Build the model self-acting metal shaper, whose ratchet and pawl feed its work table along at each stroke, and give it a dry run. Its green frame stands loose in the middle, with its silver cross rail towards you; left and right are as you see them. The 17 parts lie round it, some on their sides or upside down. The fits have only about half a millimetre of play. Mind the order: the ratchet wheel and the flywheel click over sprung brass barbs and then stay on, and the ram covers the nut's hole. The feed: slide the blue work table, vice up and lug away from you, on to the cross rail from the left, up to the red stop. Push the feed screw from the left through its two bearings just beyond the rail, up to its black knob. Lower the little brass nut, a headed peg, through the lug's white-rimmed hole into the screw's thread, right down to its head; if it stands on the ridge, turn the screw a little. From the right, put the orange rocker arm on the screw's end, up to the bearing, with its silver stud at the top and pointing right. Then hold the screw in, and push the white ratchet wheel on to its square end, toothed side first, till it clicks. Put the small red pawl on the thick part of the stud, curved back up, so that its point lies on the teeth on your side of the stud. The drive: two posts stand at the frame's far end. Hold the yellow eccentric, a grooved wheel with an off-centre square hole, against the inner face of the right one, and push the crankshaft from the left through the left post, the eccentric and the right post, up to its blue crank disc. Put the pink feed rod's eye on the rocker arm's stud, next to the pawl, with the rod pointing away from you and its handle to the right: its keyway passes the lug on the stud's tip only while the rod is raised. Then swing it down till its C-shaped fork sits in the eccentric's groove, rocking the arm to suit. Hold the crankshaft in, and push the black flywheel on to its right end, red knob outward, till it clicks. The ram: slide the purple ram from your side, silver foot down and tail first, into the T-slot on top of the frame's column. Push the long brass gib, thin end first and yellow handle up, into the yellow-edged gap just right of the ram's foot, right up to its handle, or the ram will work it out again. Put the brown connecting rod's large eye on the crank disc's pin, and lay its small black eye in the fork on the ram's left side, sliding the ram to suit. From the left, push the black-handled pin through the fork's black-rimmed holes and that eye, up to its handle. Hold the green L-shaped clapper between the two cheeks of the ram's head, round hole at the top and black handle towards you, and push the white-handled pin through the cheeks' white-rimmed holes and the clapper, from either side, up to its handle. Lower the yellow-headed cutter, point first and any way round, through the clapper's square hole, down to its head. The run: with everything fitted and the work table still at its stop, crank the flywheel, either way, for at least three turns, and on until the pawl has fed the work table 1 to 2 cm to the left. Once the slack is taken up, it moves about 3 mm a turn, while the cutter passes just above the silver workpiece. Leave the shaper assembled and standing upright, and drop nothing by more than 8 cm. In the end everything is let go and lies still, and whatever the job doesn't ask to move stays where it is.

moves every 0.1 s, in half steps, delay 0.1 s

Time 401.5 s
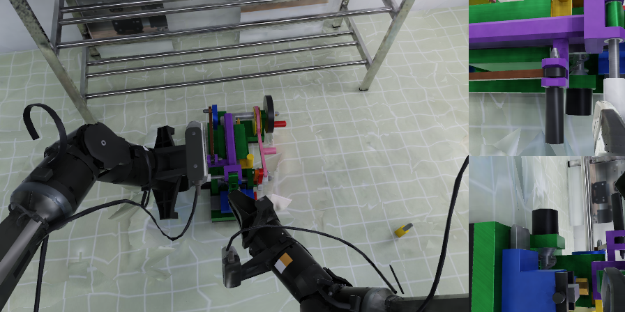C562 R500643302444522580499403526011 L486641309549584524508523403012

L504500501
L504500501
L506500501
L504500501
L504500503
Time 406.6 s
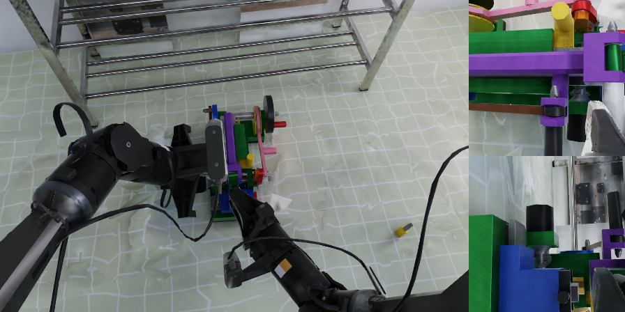C562 R501644303444513582499401514022 L492640310547584525509524403021

hold
R503500492 L496492497
R508500483 L492484497
R516500470498500500500 L485472492
R525498461496500499500 L479462489
R533494464494502501500 L475454489500500500506
R538492469494504501500 L475452489500500500506
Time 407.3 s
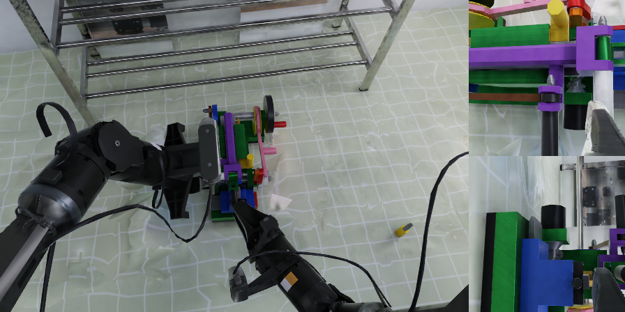C562 R503646297443515581496401516022 L490636308547584525508524403021

R547498508481512506500 L493462491499490492515
R557504544471520508500 L511476491498480484513
R581512575452528512500 L525486491497470473520
R603518592442536515500 L531492494496462467514
R622518585433538519505 L529494496495454463516
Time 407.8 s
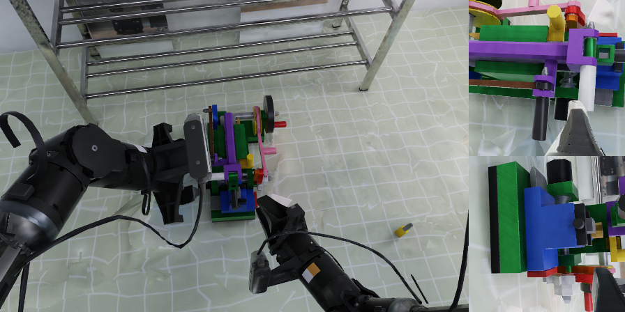C562 R515647302452528583503406534022 L489631305551581529519522404047

R630516569432540523505 L529494494493448463510
R639506546432540529500 L519496492491444462505
R644502527433540532500 L511500493489444462500
R645494501435540532500 L503502494490452468500
R644490478439540532500 L501502496491460475500
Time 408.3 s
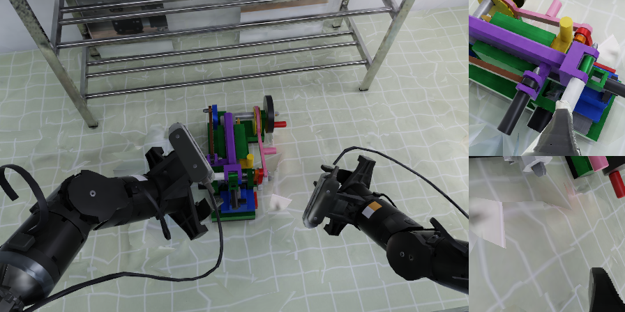C562 R544649315469559575536434566027 L492631302556571543554508416059

R635484453441542533500 L502498500496474483500
R625478436445542535500 L504496503497486490500
R614478412445544535500 L503496504499494496500
R604476399449542532500 L504496503
R578492395451542532500 L504496503
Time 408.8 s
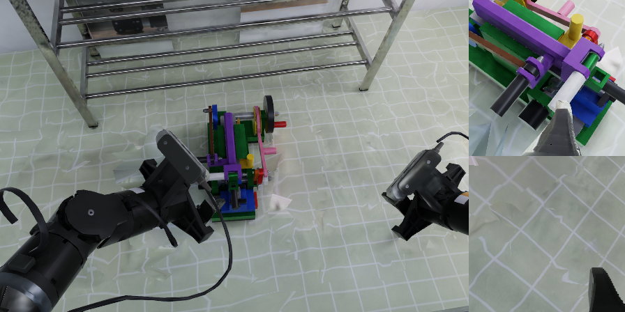C562 R572646304475579556570475567027 L491632301555568549565501424059

R558510395456538529500 L504498503
R527534431469524520500 L504498503
R504548466483512510500 L501498504
R495532491495504505500 L501498504
R496514501
